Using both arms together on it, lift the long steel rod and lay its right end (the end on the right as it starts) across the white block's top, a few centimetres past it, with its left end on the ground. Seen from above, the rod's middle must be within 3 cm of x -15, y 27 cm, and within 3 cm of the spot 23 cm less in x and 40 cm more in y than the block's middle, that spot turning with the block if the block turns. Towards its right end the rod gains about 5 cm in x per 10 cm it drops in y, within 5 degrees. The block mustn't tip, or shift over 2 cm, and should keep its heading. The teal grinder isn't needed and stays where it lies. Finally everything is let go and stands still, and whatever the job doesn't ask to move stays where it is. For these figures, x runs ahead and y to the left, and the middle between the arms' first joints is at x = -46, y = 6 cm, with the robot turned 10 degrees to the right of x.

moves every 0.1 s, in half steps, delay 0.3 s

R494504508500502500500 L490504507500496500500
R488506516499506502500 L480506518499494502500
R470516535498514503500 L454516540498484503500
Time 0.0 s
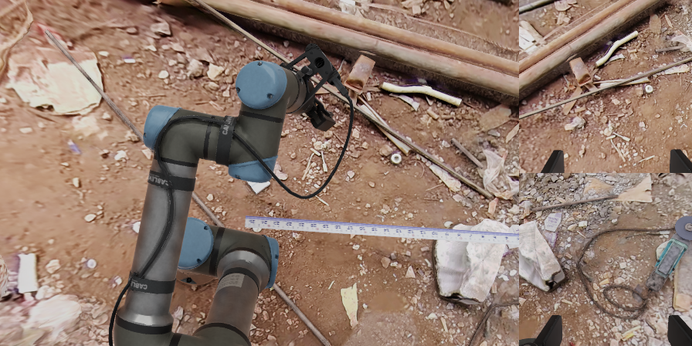C574 R626799227538589524554500416088 L531795370539588528557501418087

R458522548496518505500 L435522556495478506500
R440532570497526508500 L404534579493468507500
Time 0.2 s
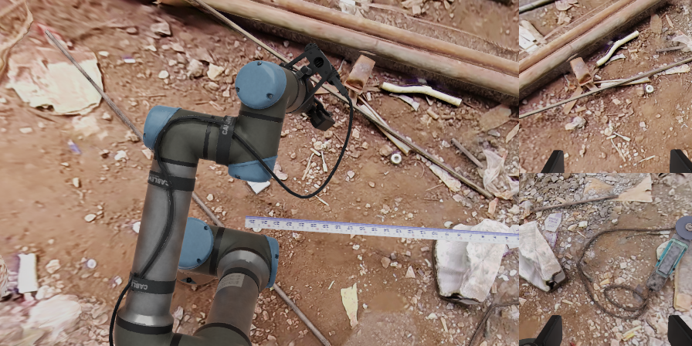C574 R625799228538589524553500415088 L530796370539588528558501419087

R431538578496530509500 L388540587491464509500
R420542583495534511500 L373546593490460507500
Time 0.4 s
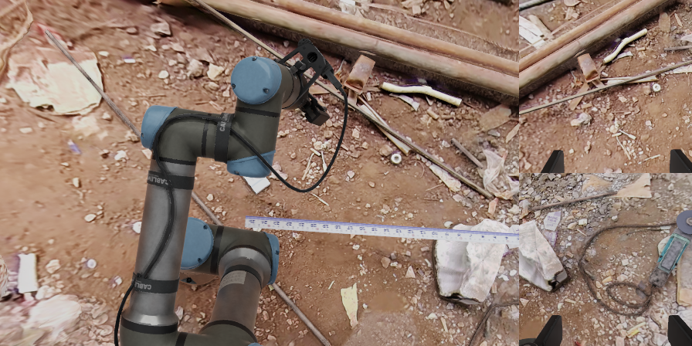C574 R622800231538590522549500413088 L526797374536588530562501422087

R417544581495532511500 L372546592491460509500
R414544578497532510500 L370548591491460506500
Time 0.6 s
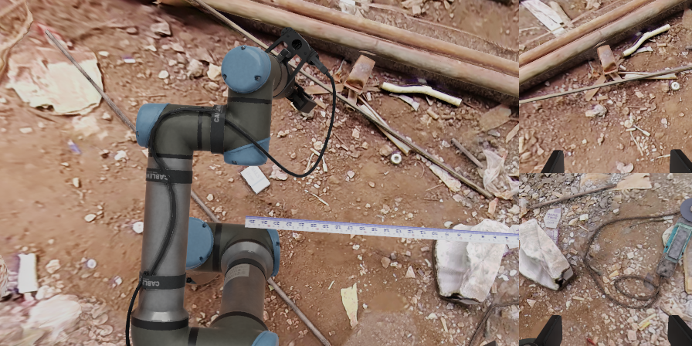C574 R619802236538591519544500410088 L520799379533589531567501426087

R413546576497534510500 L371550587491460506500
R411548572497534510500 L369552583489458505500
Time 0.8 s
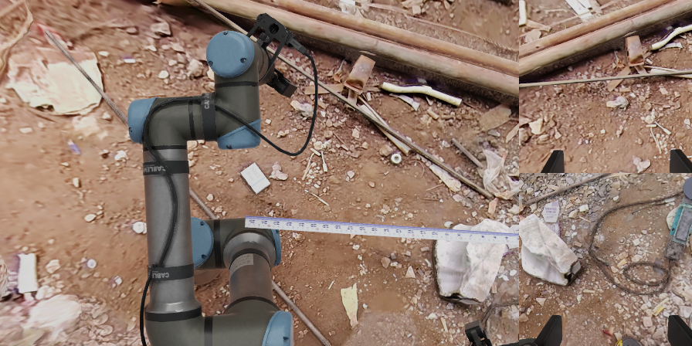C574 R609807245536593512531500405088 L505804390525592532578501438087

R409548568499534512500 L365552580486458505500
R406548565500534510500 L363554576488458503500
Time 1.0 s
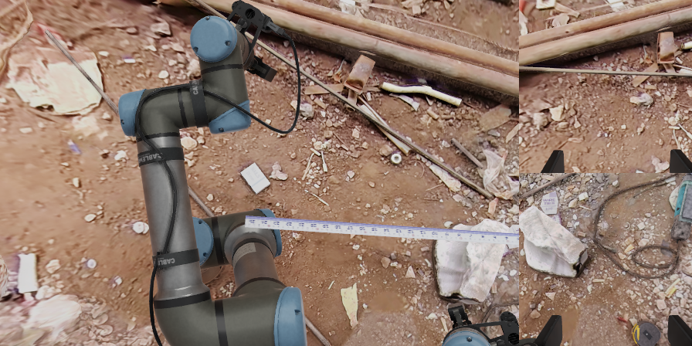C574 R601811252534594507521500402088 L493808398519593532586501448087

R405552562499534512500 L362552575488460503500
R403556559499534512492 L362554571489460502492
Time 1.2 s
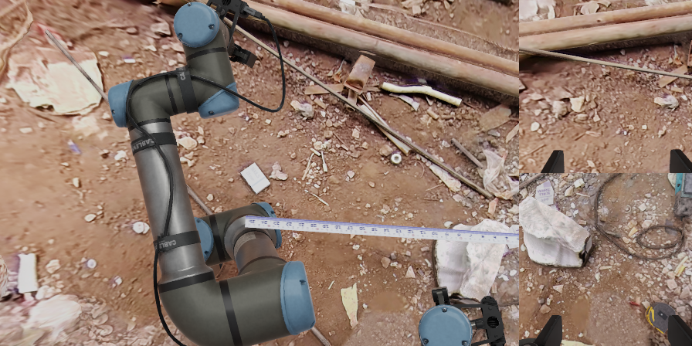C574 R595815257532595504513500401088 L484812404514594532590501457087

R403556553502532511492 L361554570489460502492
R400556549502532511487 L362556565489460502486
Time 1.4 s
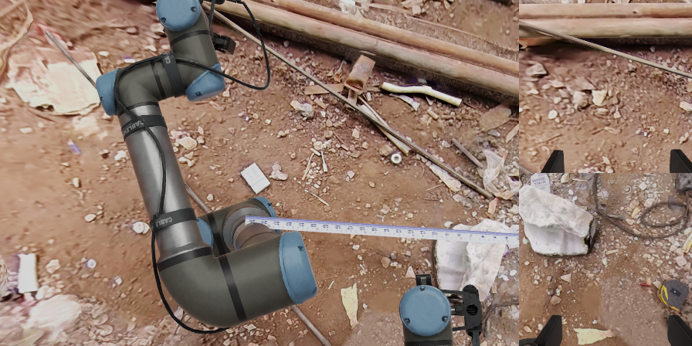C574 R584820265528596500499500400088 L469818413508596528596500473087

R399558548502532511494 L361558562487460501494
R397562544502534511488 L360562557488460499488
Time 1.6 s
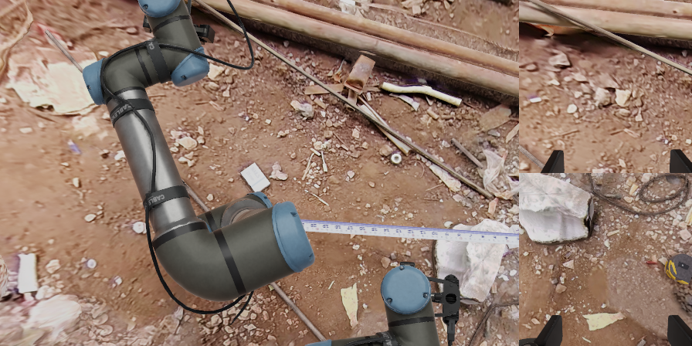C574 R578824269525597498491500400087 L459822418505596526598500482087

R396564541503534510493 L359564556488460499493
R397566537505532511487 L359566551488460499487
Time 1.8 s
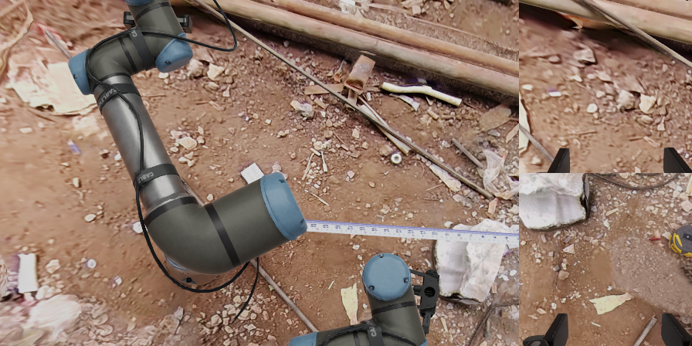C574 R566830275520598496478500402077 L443829425500598522600500498077

R397568534505532511494 L360568550490462497494
R396572528506530509490 L361574545491462496490
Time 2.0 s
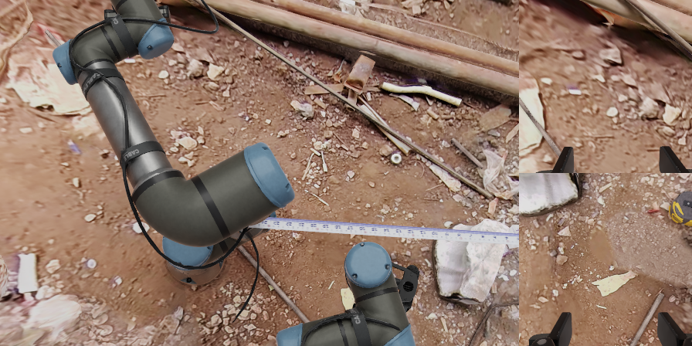C574 R557836279516599494467500405071 L430835431498598518599500511071

R395574525504530508500 L362578544491462496500
R396580521504530508500 L363582539489462495500
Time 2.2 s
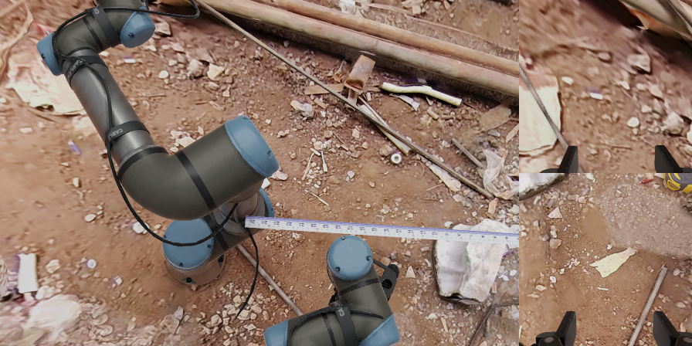C574 R547842282512599494458500409064 L417841435496599514597500524064

R397584519504530508500 L365586536491464496500
R402590516505528506500 L372594531491466496500
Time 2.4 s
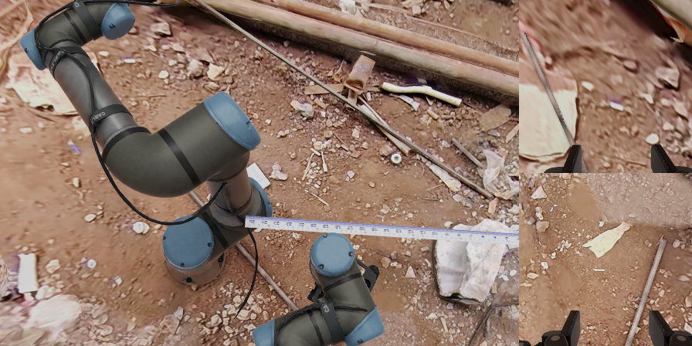C574 R538849285509600495449500414059 L405848440496599510594500535059

R403594514505526506500 L376600529491468496500
R420590509505522506500 L396594521494474495500
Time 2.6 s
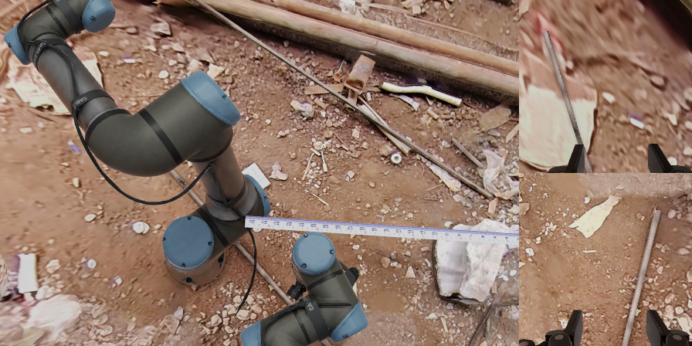C574 R528856287505600496441500420057 L392855443497600507589500546057

R434584506504518505500 L414584517495478496500
R460558504503512502500 L449560510497486498500
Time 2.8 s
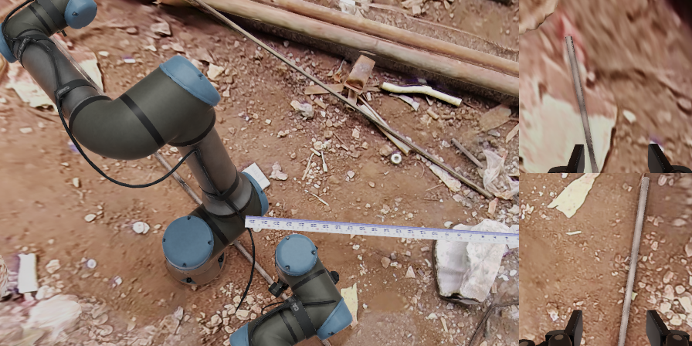C574 R519864288503600497434500425057 L381864446498600504583500555057

R474542501502508501500 L465542507497490498500
R490518500 L486518502
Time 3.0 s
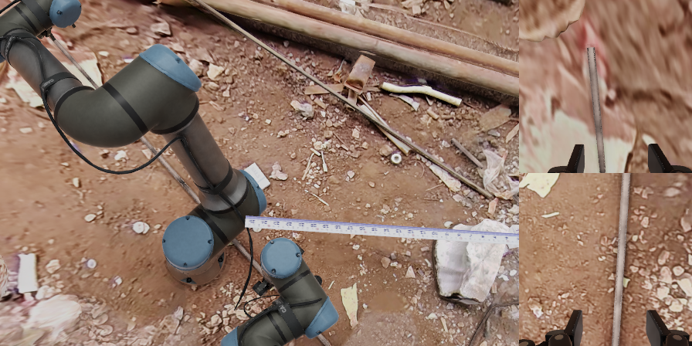C574 R512872289501600499429500430057 L371873448499600501578500562057

R496510499 L492508501
hold
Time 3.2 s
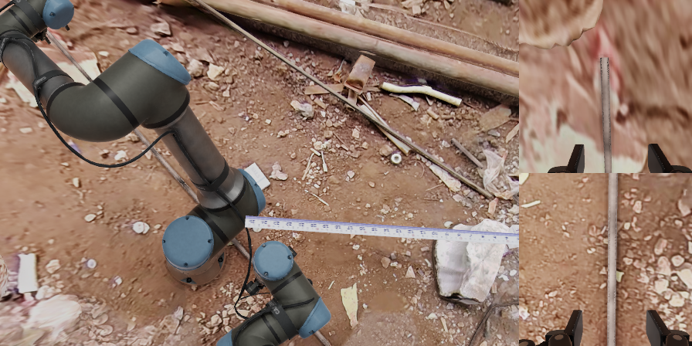C574 R508878290500600500426500433057 L367878449500600500576500565057

hold
hold
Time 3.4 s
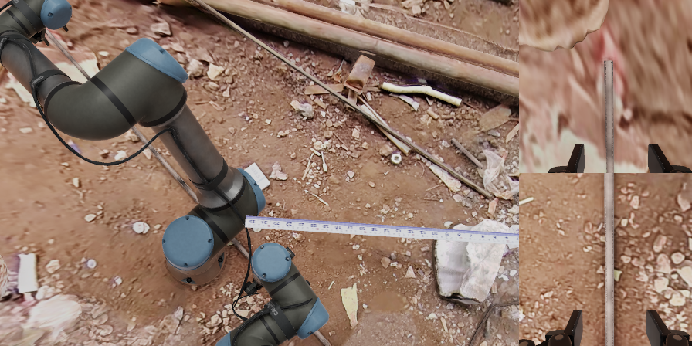C574 R507879290500600500425500434057 L365880449500600500575500566057

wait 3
R501510498 L501510498
R501520498 L501520496
R504548495 L501550491
R505570496 L501572488
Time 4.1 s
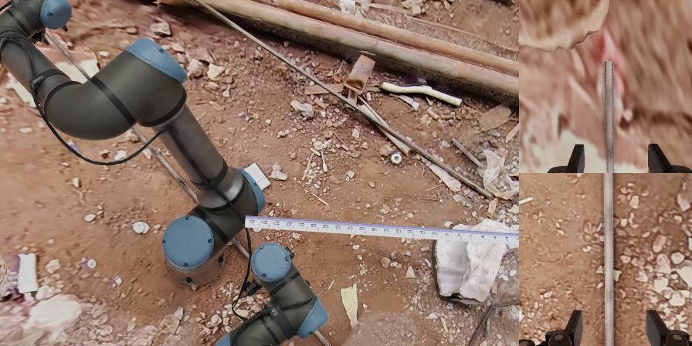C574 R507880290500600500425500433057 L365880449500600500575500566057

R505580496 L501582491
R503574500 L501576496
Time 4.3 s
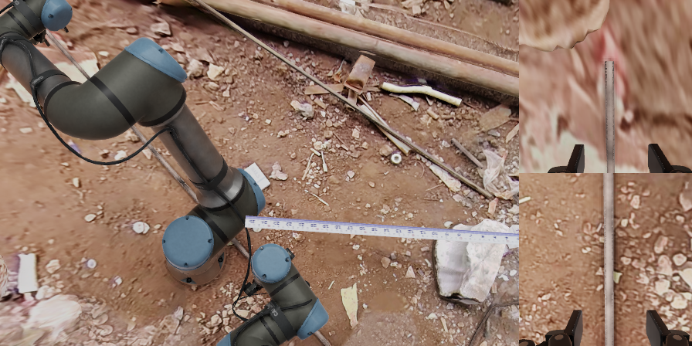C574 R507882289500600500425500433057 L365882449500600500575500567057

R501552498 L501556498
R501534498 L501538498
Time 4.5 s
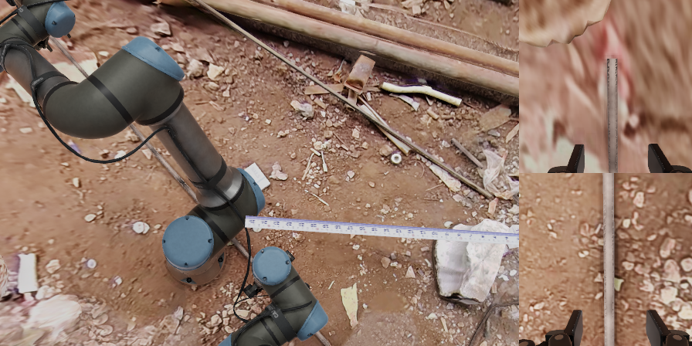C574 R508887289500600500425500433057 L365887448500600500575500567057

R500516500 L501518498
R502512501 L501512498
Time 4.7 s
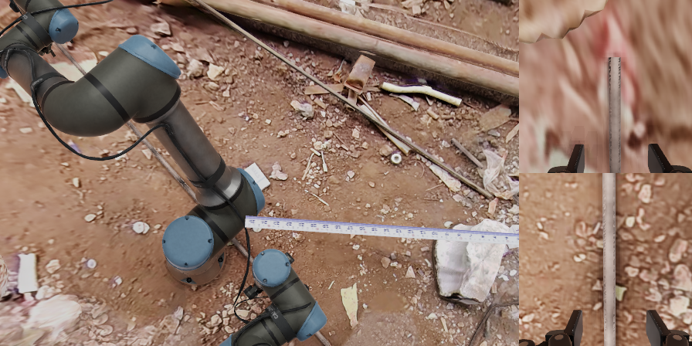C574 R508895289500600500425500433057 L365895448500600500575500567057

R500504500500498500460 L501506498500500500460
R500502500500498500460 L501504498500500500460
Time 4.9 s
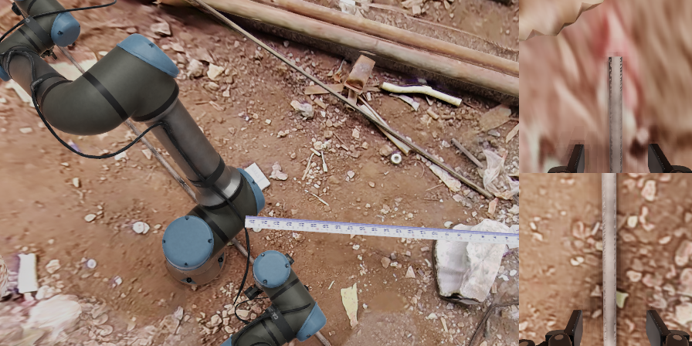C574 R508898289500600500425500433057 L365898448500600500575500567057

R500500500500500500460 L503502500500500500460
R500500500500500500460 L503502500500500500460
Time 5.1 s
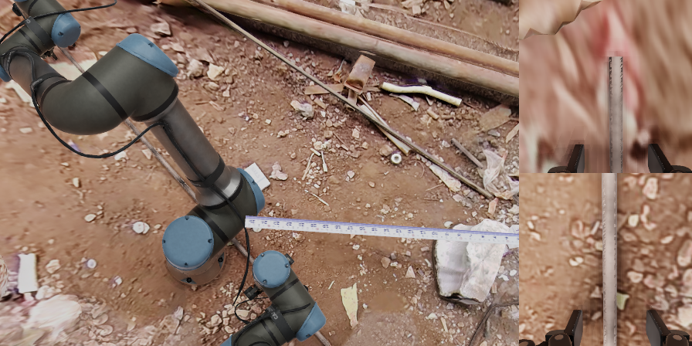C574 R508899289500600500425500433057 L365899448500600500575500567057

R500500500500500500475 L503502500500500500472
R500500500500500500484 L501502498500500500483
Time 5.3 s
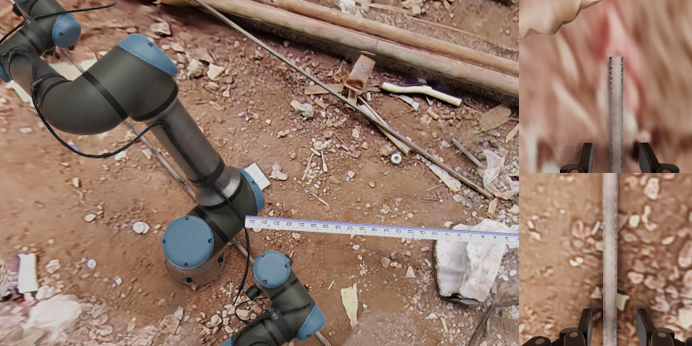C574 R508899289500600500426500433041 L365899448500600500575500567043

R503496500500500500489 L501502498500500500489
R504496498500500500489 L504500498500500500489
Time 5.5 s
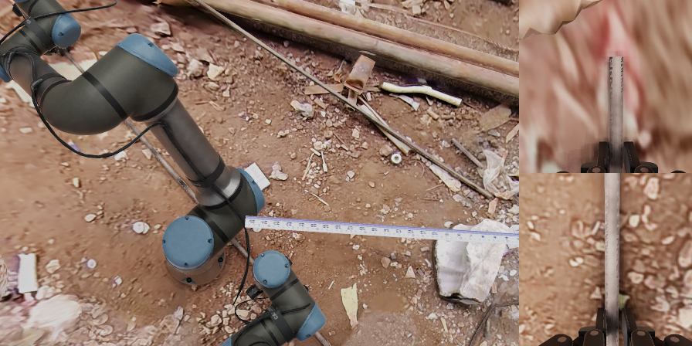C574 R508899289500600500426500433014 L365899448500600500574500567014

R503498500500500500489 L504500498500500500489
R501496498
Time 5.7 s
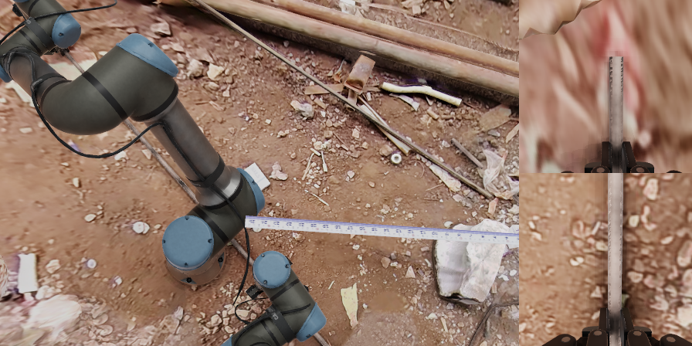C574 R508898289500600500426500433012 L365899448500600500574500567012

hold
hold
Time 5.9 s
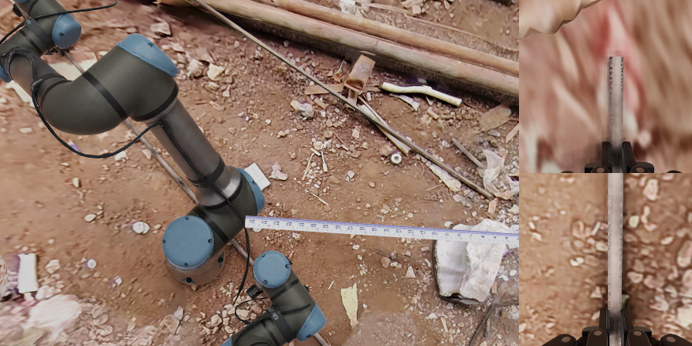C574 R508898289500600500426500433012 L365899448500600500574500567012

hold
hold
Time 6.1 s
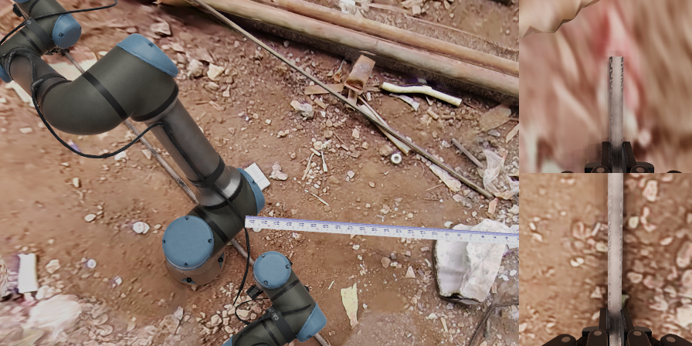C574 R508898288500600500426500433012 L365899448500600500574500567012

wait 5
R503500500498500499524
R503500500498500499524
R501500498500500500524
R499500502502500501514
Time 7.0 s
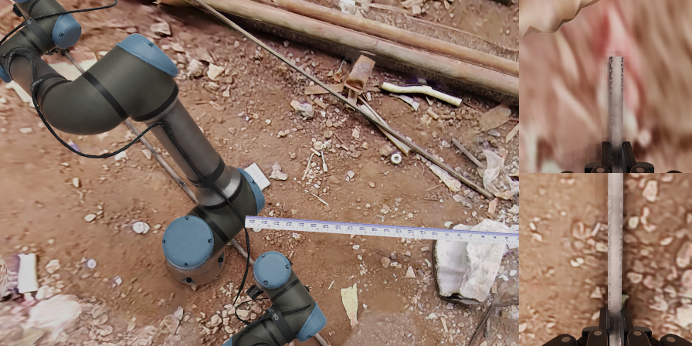C574 R508898288500600500426500433012 L365899448500600500574500567012

hold
hold
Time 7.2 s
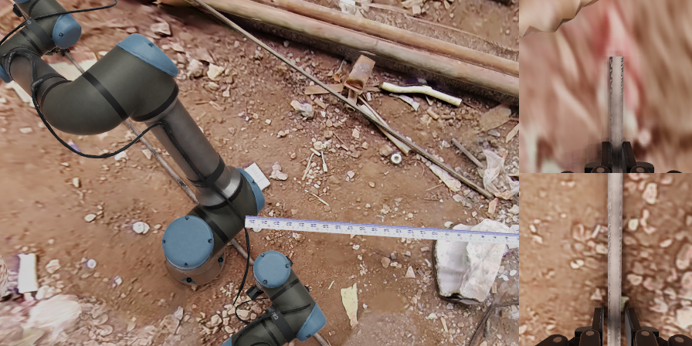C574 R508898288500600500426500433021 L365899448500600500574500567012

hold
hold
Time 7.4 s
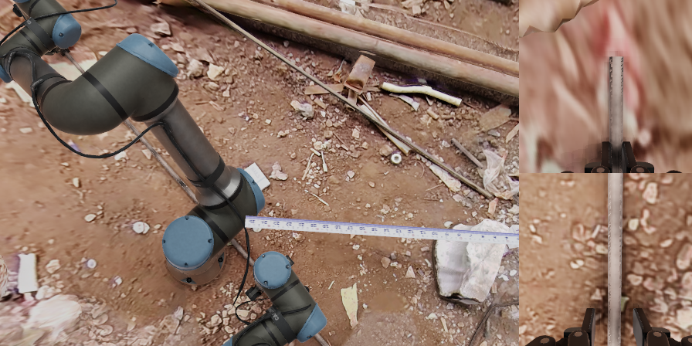C574 R508898288500600500426500433035 L365899448500600500574500567012

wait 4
R500502503
R500506503
R502506501
hold
hold
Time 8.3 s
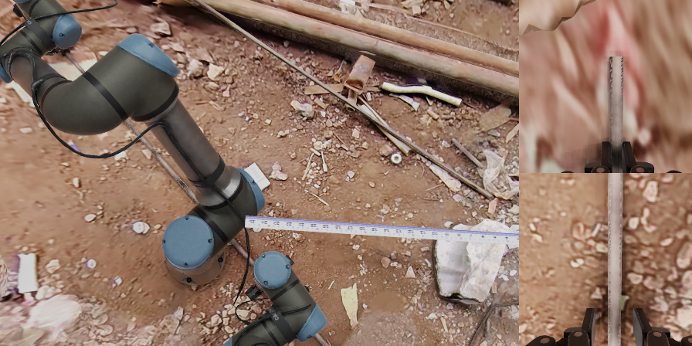C574 R508898288500600500426500433035 L365899447500600500574500567012

hold
R501502498498500499465
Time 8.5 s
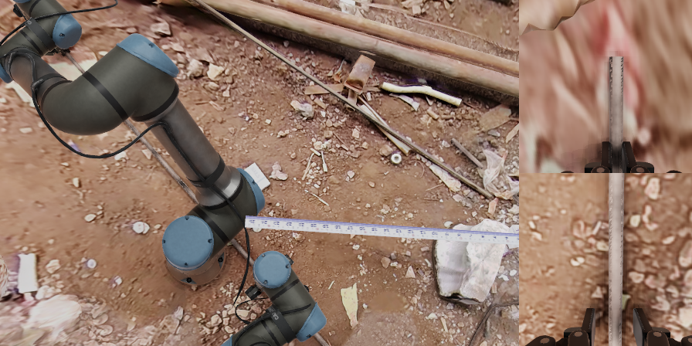C574 R508899289500600501426500433035 L366899447500600500574500567012

R500500500498500499465
R500500500500500500466
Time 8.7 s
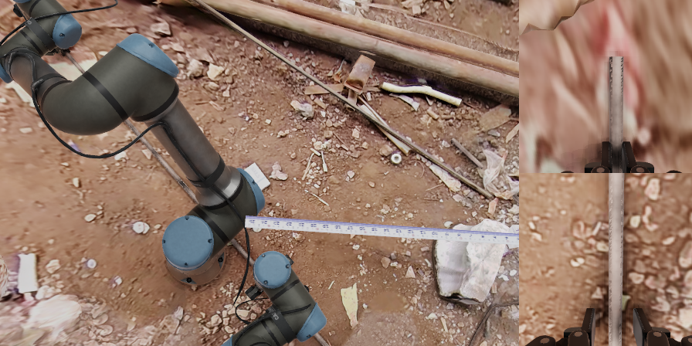C574 R508899289500600500426500433035 L366899447500600500574500567012

R500500500500500500481
R500500500500500500489
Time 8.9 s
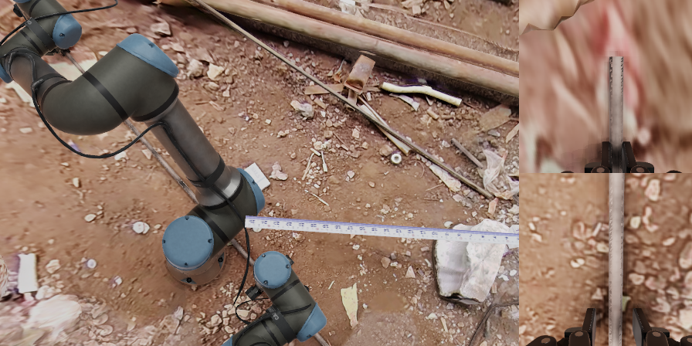C574 R508899289500600500426500433027 L366899447500600500574500567012

R500500500500500500489
R500500500500500500489
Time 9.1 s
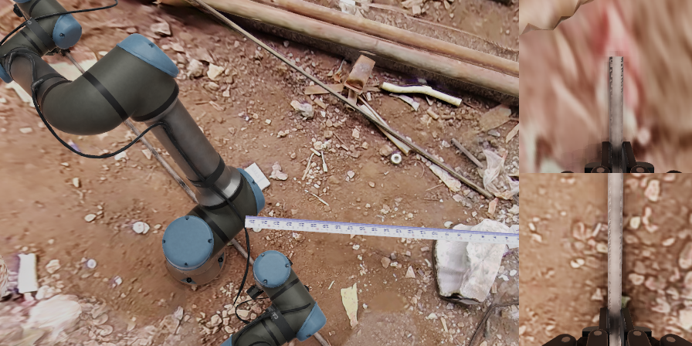C574 R508899289500600500426500433012 L366899447500600500574500567012

hold
hold
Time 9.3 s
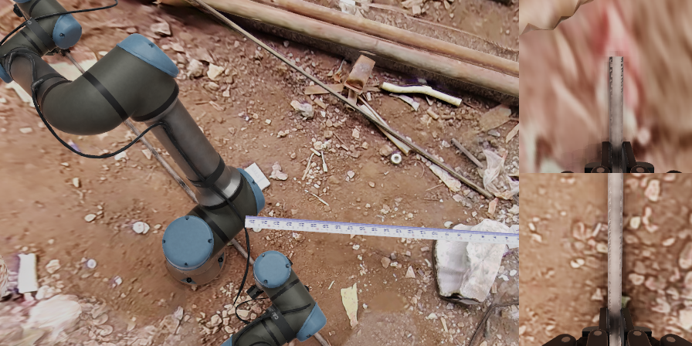C574 R508899289500600500426500433012 L366899447500600500574500567012

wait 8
R504492501 L501490498
R509482501 L502482497
R529468504500496500490 L513468489500498500490
R545462506 L519462484500496500490
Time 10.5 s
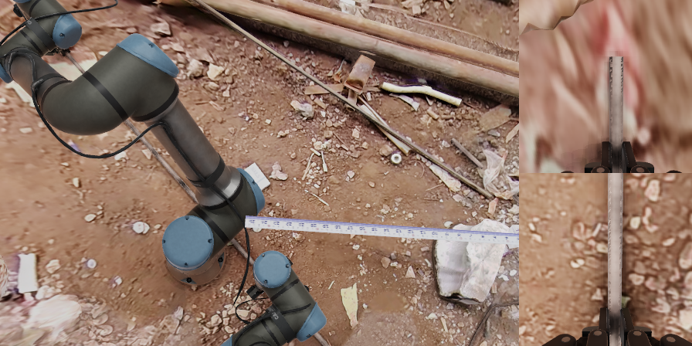C574 R508899289500600500426500433012 L366899447500600500574500567012

R547468507500494500490 L519468484500494500490
R534478505 L514480488
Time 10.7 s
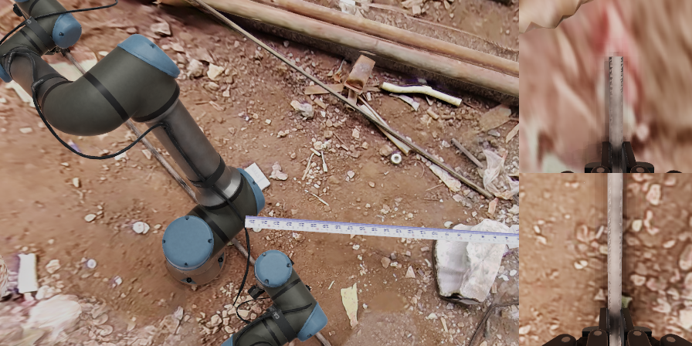C574 R510897289500600500426500433012 L366897447500600500574500567012

R516490502 L506492495
R506494502 L503494500
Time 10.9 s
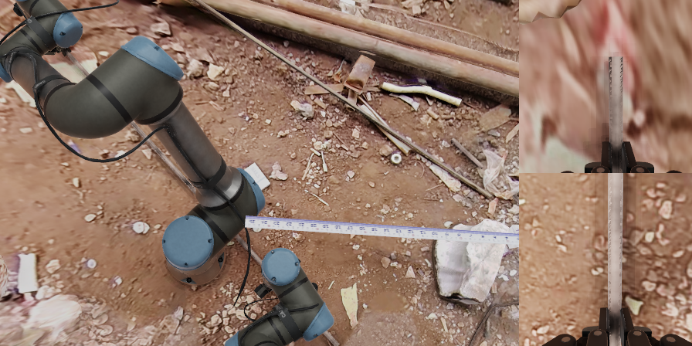C574 R514894289500600500427500432012 L368894445500600500573500568012

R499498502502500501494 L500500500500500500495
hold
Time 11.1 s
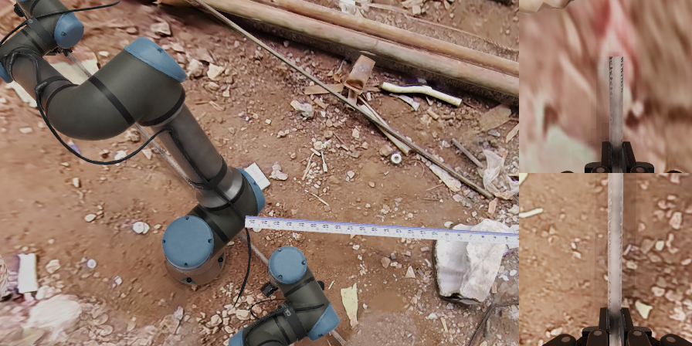C574 R517892290501600500428500431009 L369893444500600499573500569009

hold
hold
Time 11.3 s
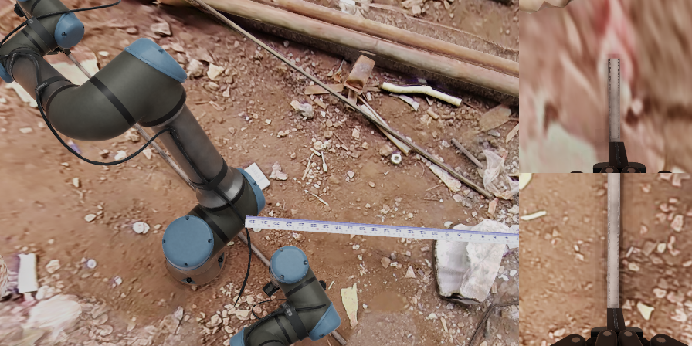C574 R517892290500600500428500431000 L369892444500600500573500569001

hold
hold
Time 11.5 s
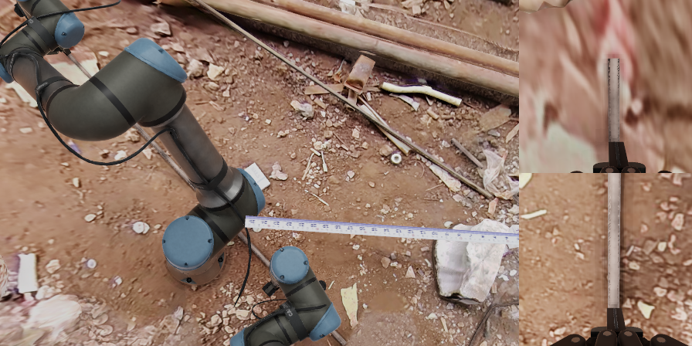C574 R517892290500600500428500431000 L369892444500600500573500569001

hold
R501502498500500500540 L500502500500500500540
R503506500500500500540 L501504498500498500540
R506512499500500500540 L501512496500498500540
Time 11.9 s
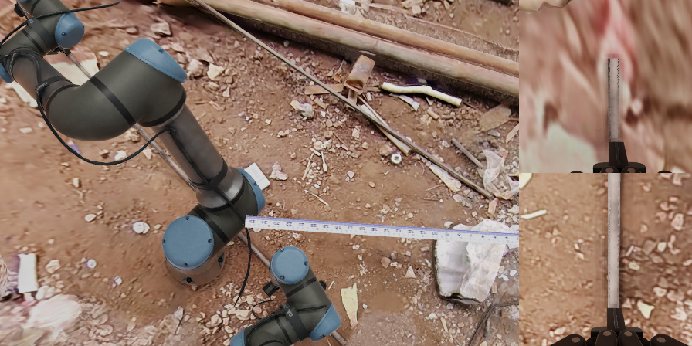C574 R517892290500600500428500431000 L369892444500600500573500569001

R506518499500498500540 L501518496500498500540
R506522499498498499531 L500524497500500500534
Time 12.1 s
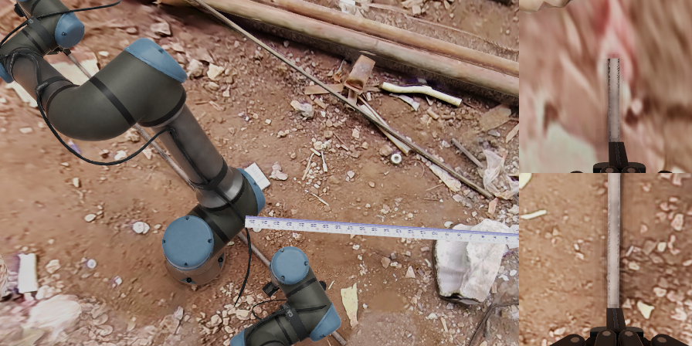C574 R517892290500600500428500431007 L369892444500600500573500569006

R503526500498500499519 L501528498500500500522
R503524500500500500507 L501526498500500500510
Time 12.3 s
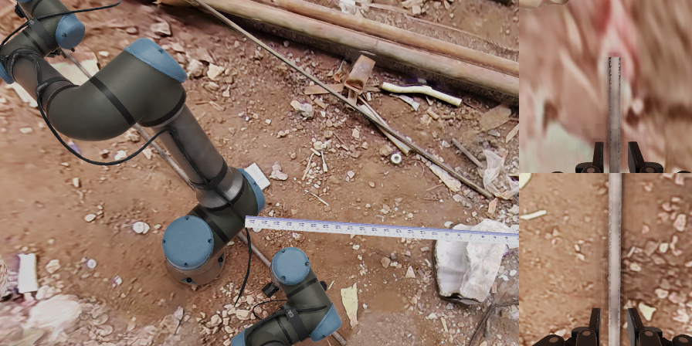C574 R518893290500600500428500431032 L370893444500600500572500569029

R503522500 L501524498
R503516500 L500518497
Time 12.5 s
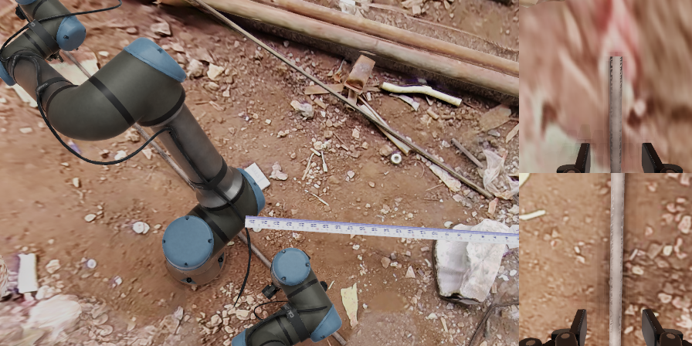C574 R518895290500600500428500430053 L370895444500600500572500569052

R500512500 L500516497
R500508500 L500510500
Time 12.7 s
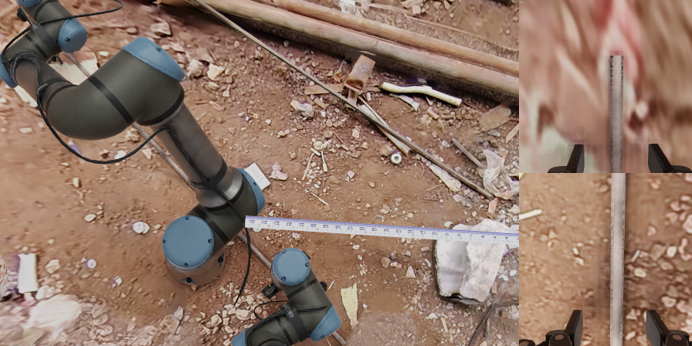C574 R518897290500600500428500431057 L370897443500600500572500569057

R500506500 L500508500
R501504498498500499460 L500506500500500500460
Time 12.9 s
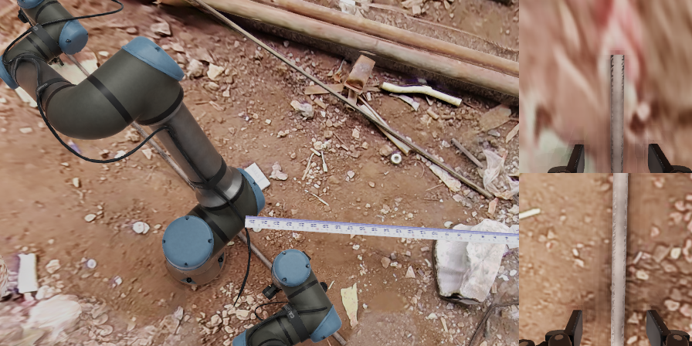C574 R518898290500600501428500430057 L370898443500600500572500569057

R501502498498500499460 L500504500500500500460
R500502500498500499460 L500504500500500500460
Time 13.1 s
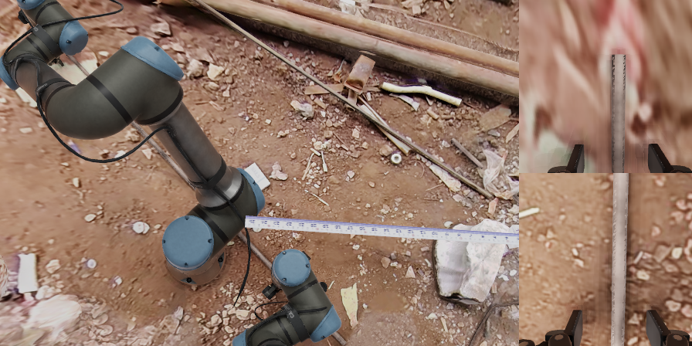C574 R518899290500600501428500430057 L370899443500600500572500569057

R499500502500500500460 L501502498498500499460
R500500500500500500475 L501504498498500499472
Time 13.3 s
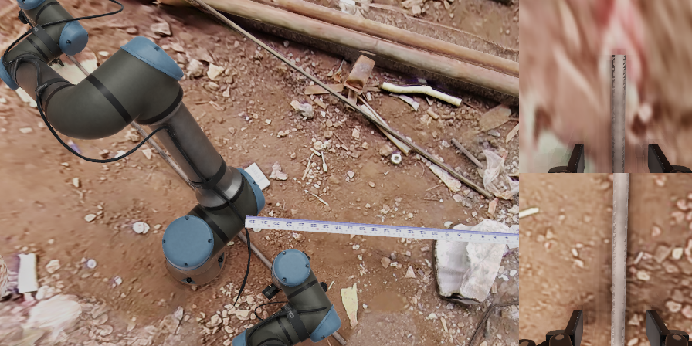C574 R518899290500600500428500430049 L369899443500600500572500569050

R500500500500500500485 L500502500500500500483
R500500500500500500489 L499502502500500500489
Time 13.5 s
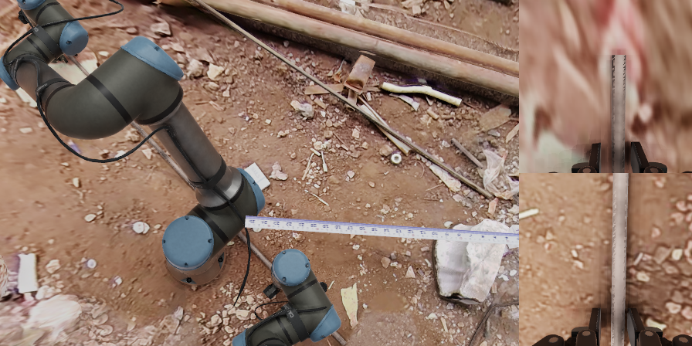C574 R518899290500600500428500430021 L370899443500600500572500569022

R500500500500500500489 L502500501500500500489
R500500500500500500489 L502500501500500500488
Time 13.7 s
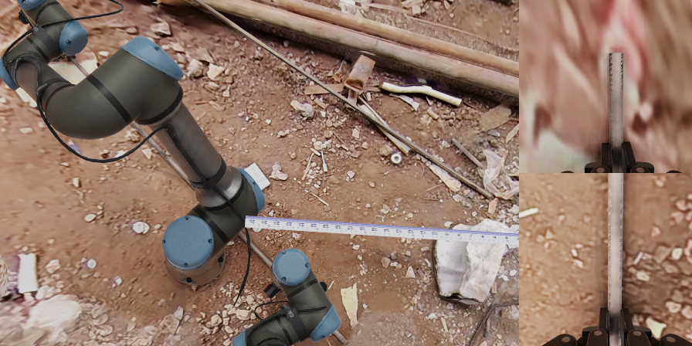C574 R518899290500600500428500430012 L370899443500600500572500569012

hold
hold
